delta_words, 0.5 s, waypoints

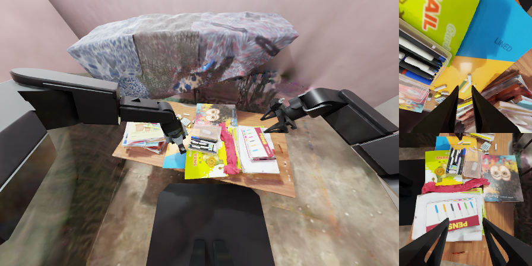R 267 405 276, -58 81 4, 8 0 100, 63. L -129 520 273, -3 99 13, -91 3 -42, 25. Base. Camera 572, -3 86 51, 100 4 0

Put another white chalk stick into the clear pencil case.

R right 0 tipaway 0 close 1 L left 6 down 14 near 1 ccw 1 open 1 B500500500
